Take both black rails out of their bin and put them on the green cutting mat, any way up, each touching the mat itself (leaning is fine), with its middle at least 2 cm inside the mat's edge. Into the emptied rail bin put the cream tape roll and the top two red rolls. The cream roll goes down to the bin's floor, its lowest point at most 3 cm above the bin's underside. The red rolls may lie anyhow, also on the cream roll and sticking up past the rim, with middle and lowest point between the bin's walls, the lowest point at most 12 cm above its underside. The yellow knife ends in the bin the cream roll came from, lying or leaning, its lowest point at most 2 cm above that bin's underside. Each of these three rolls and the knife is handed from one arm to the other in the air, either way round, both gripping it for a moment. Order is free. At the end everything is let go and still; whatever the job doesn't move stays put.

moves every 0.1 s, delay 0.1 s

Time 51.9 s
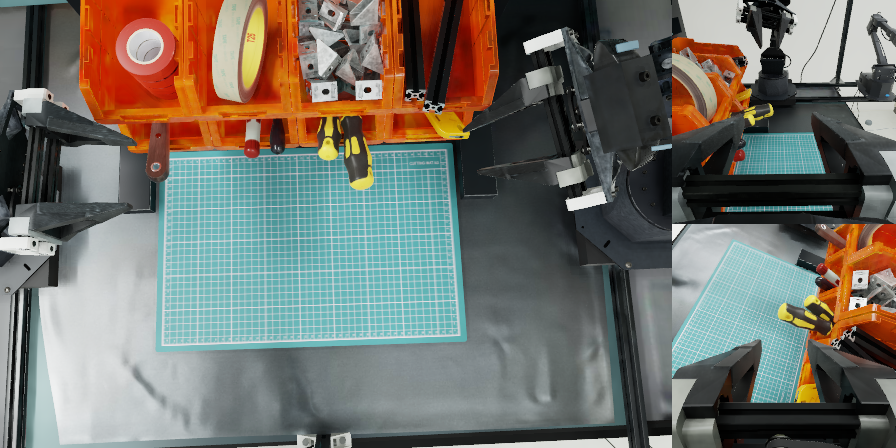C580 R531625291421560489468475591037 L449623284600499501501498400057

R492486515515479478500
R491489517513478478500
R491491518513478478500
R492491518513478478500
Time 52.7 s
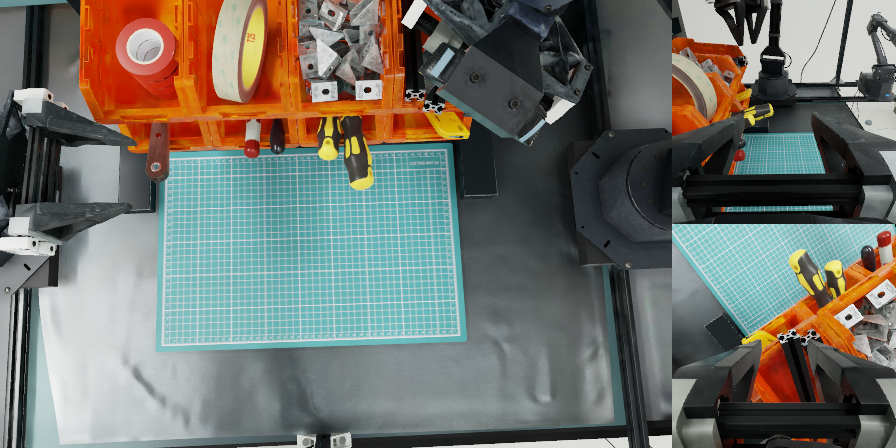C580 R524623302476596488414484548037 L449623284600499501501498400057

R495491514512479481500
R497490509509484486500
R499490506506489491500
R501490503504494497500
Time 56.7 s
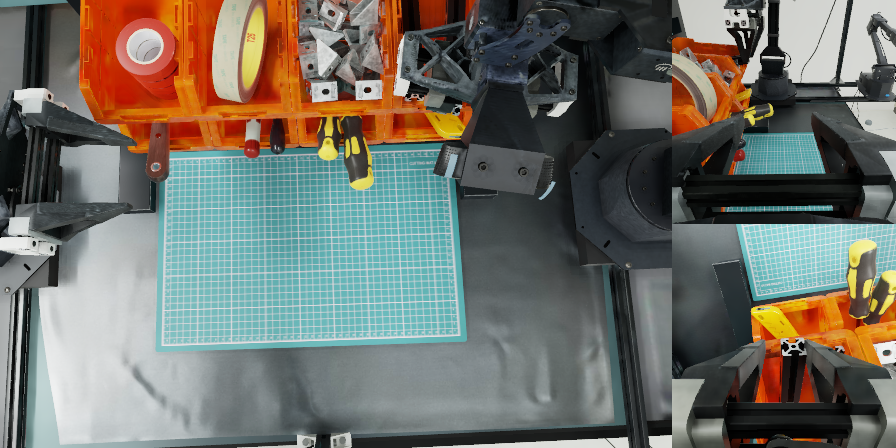C580 R529633302493600501401493512030 L449623284600499501501498400057

R499503501
R499502500
hold
hold
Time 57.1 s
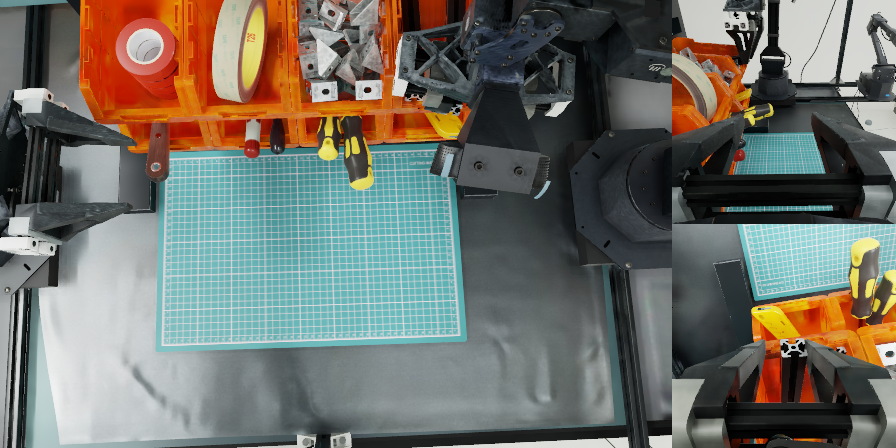C580 R529634302494600501401494512030 L449623284600499501501498400057

hold
R500502503499500498500
R499502506499499496500
R498502508499499495500
R497499508499498496500
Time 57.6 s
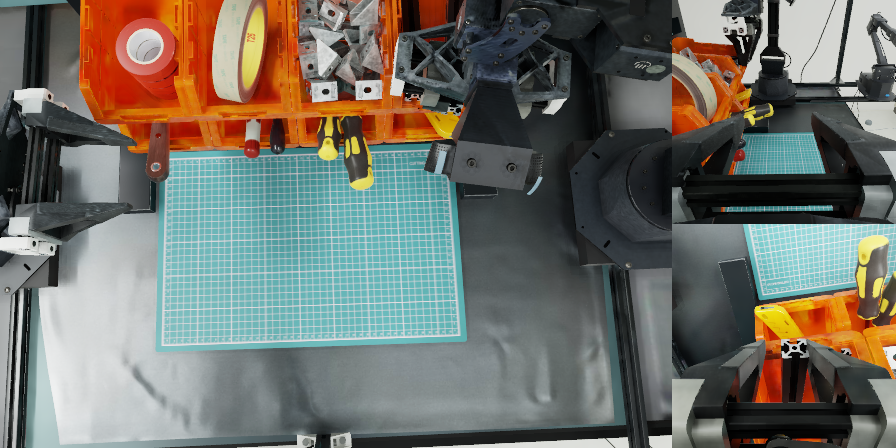C580 R529636304499600500401499512030 L449623284600499501501498400057

R497497505
R497497503
R497495501500500501470
R497495500500500501470
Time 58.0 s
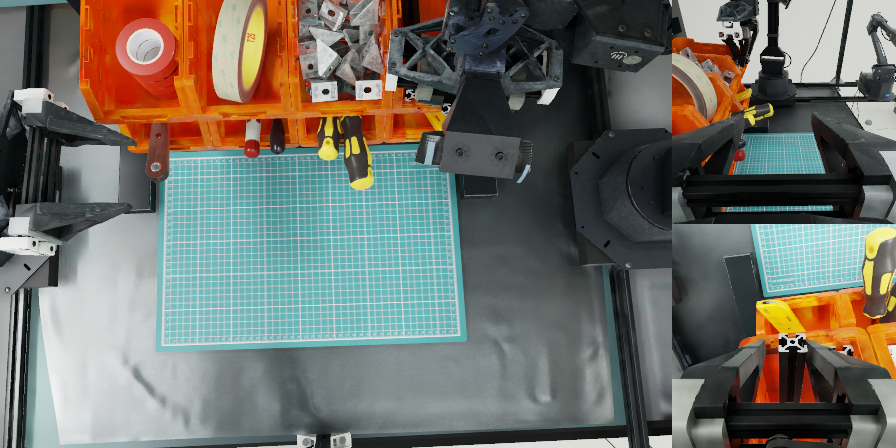C580 R529637305503600500401503511025 L449623284600499501501498400057

R498495500500500502482
R498495500500500502482
R498496500500500502482
R499497501
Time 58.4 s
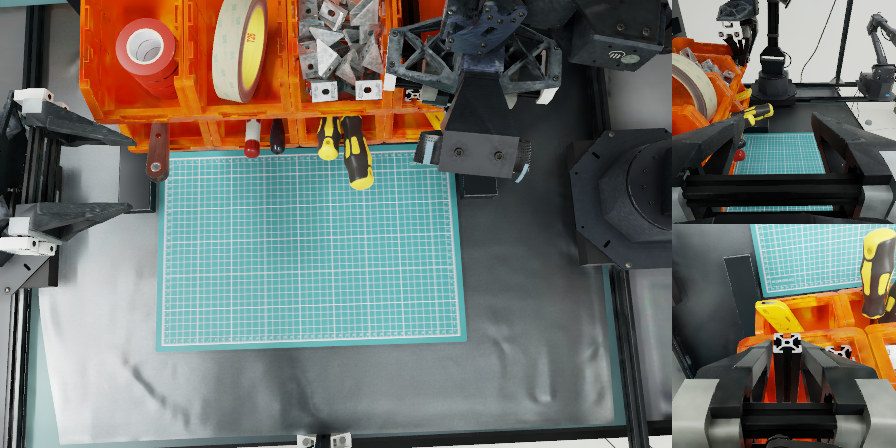C580 R529636305502600499401502511019 L449623284600499501501498400057

R500498501
R500498500
R500498500
R500498500
hold
R500498500
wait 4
R500493498506500499490
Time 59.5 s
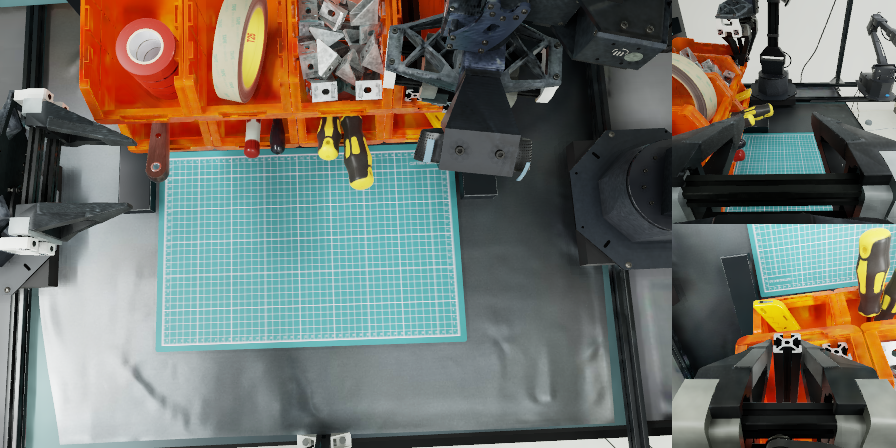C580 R528636305501600499401501511019 L449623284600499501501498400057

R501485495512500498490
R501480481517498498490
R501478469519497498490
R500485446512494498490
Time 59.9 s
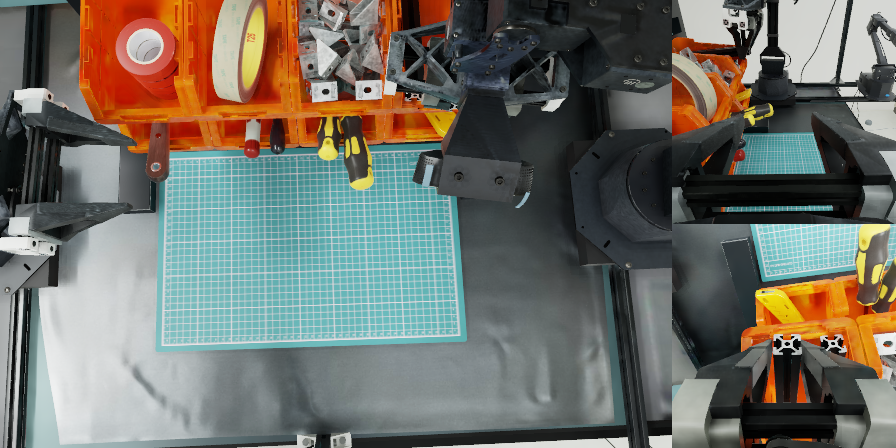C580 R528631303503599514401501511019 L449623284600499501501498400057

R501493431506493499490
R500500423502493499490
R499504420501492498490
R500514421501492498490
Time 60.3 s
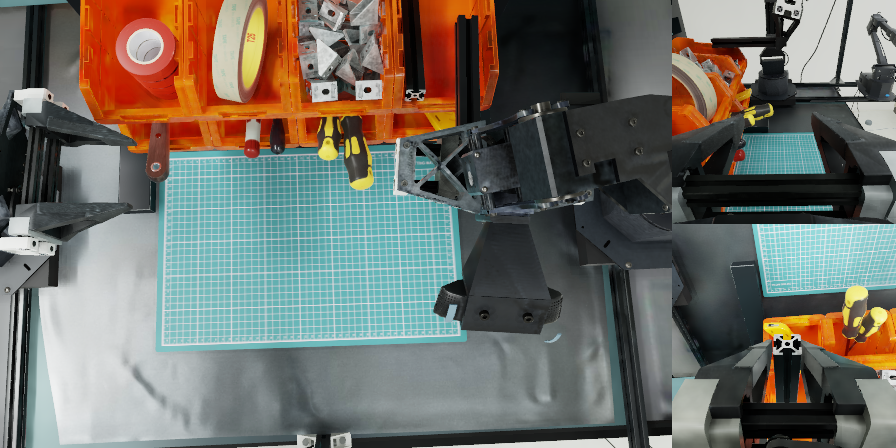C580 R529627283501598521400499506019 L449623284600499501501498400057

R500523423501493498490
R501545440501494498490
R500563456501496498490
R501578477501498498490
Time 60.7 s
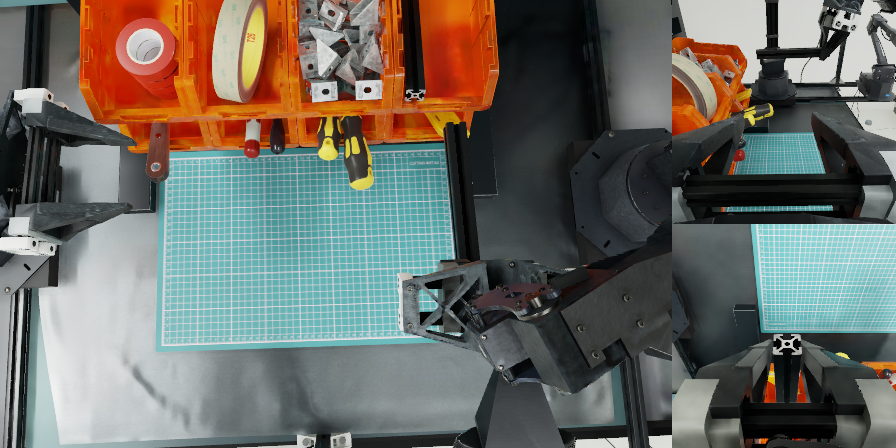C580 R530635256499598521400500497019 L449623284600499501501498400057

R502584489
R504586494
R505587495502499498490
R506586495502499498490
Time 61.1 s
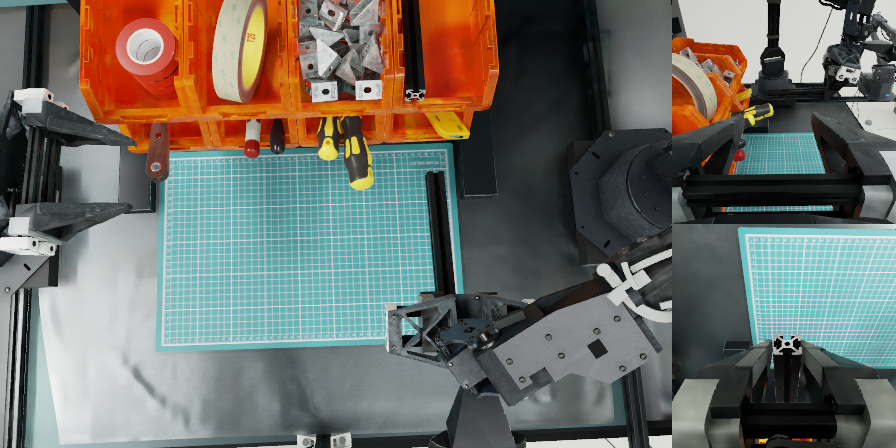C580 R529662252499598521400499497019 L449623284600499501501498400057

R506584495502499498490
R507570497502499498490
R507558498502499498490
R508543500502499498490
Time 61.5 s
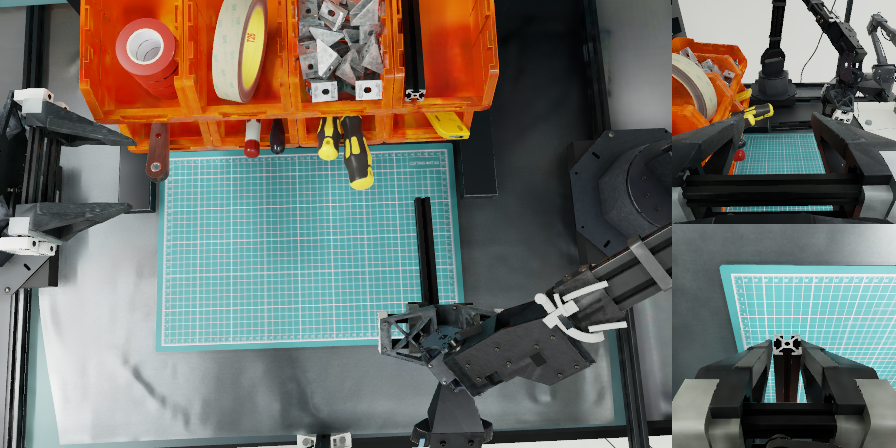C580 R529686250499598521400499498019 L449623284600499501501498400057

R508534500502499498490
R508527501502499498490
R509523501502499497490
R509516502502499497490
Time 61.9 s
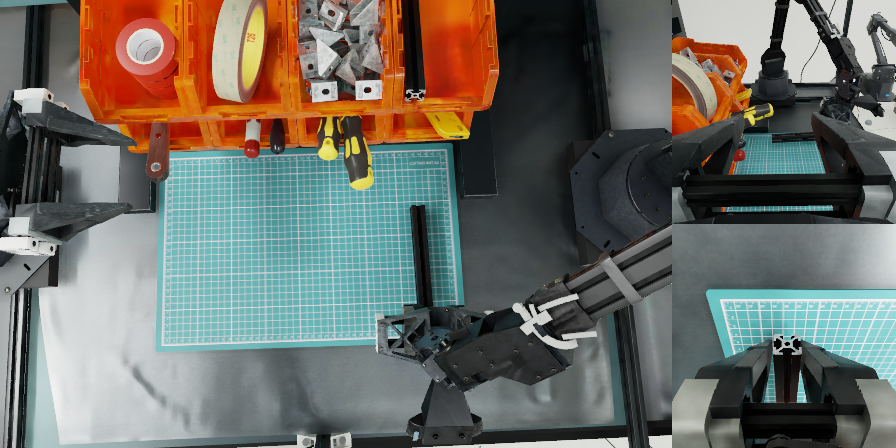C580 R529696250499598521400499498019 L449623284600499501501498400057

R509510502502499498490
R508507502
R509507502502499498490
R509506502502499498490
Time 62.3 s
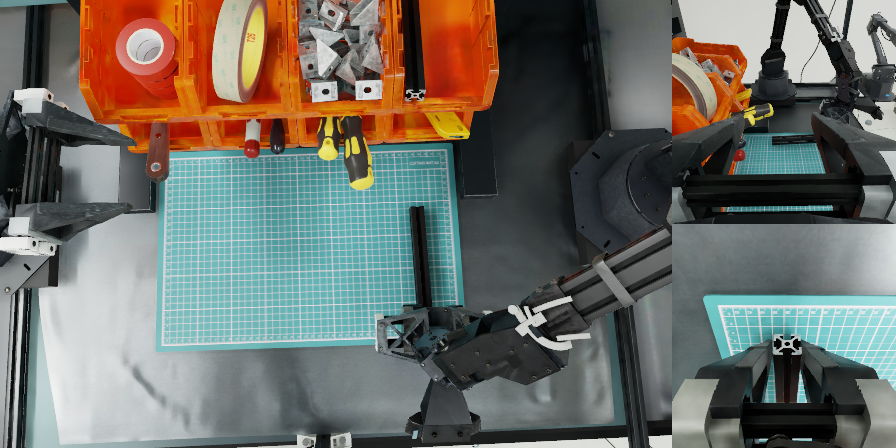C580 R529698250499598521400499497019 L449623284600499501501498400057

R509506502502499498490
R507505501
R504503500
R502502500
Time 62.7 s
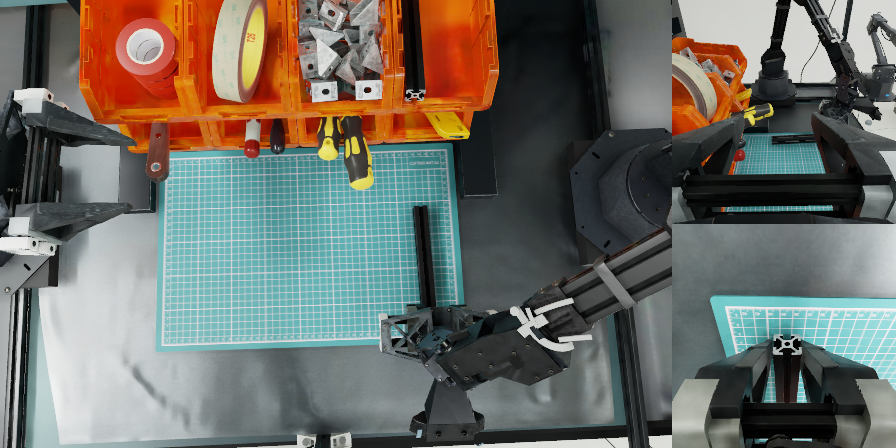C580 R531699251500598522400500497019 L449623284600499501501498400057

hold
hold
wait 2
R500500500500500500514
R500500500500500500512
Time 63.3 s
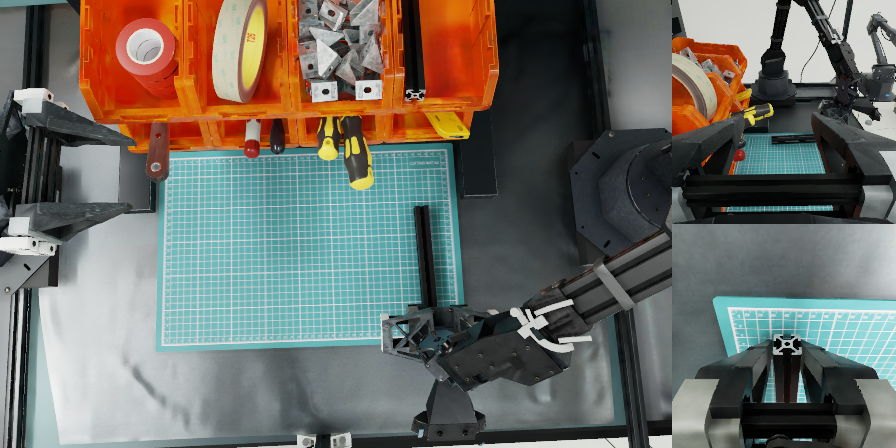C580 R531699251500597523400501496019 L449623284600499501501498400057

R500500500500500500510
hold
hold
hold
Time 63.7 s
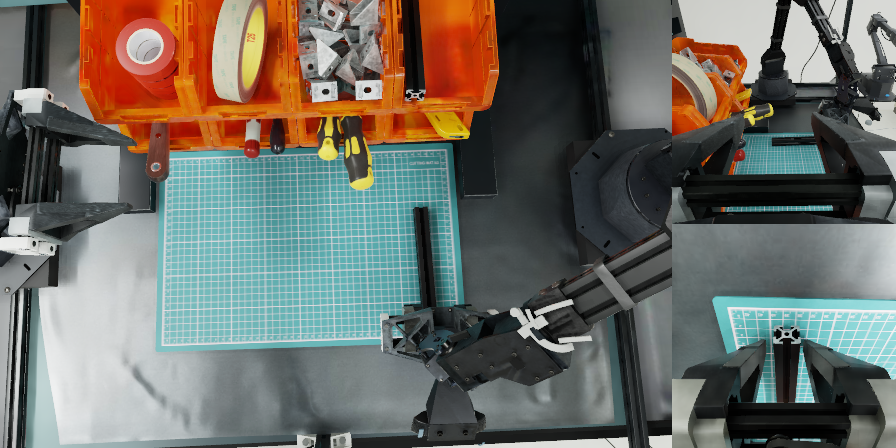C580 R531699251500597523400501496030 L449623284600499501501498400057

R500488501
R500477501
R497454508
R495438512
R491428521
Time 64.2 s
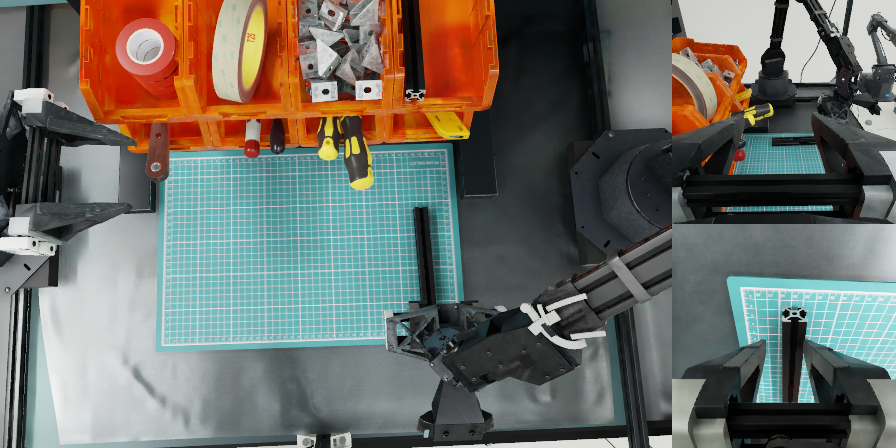C580 R532692253502597524400503495030 L449623284600499501501498400057

R490426529
R490425532498502502500
R491425533
R492425533
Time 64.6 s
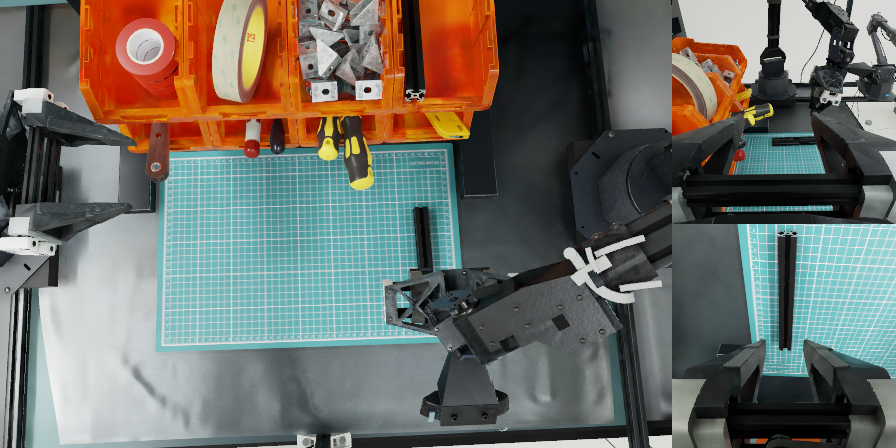C580 R530669262502597524400503495030 L449623284600499501501498400057

R493426533
R493426534
R494426534
R494430540499501506500
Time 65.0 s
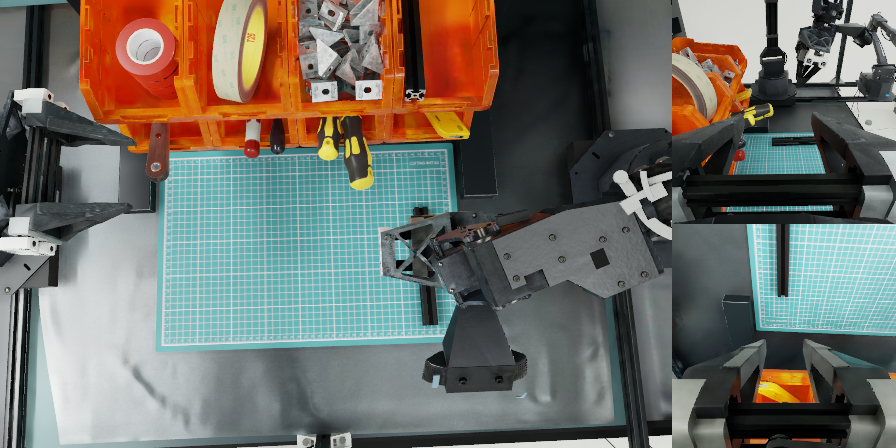C580 R527645272502597523400503495030 L449623284600499501501498400057

R494434546498501510500
R494450558497501519500
R494463568497501526500
R495481569497501531500
